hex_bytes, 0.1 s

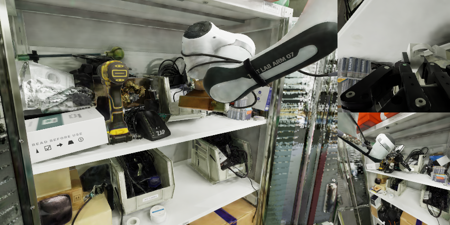R 136 155 727, 20 72 67, -95 -2 30, 17. Camera 527, 0 22 98, 100 -1 0

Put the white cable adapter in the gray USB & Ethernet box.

7DA81C7C27577E1767FFF
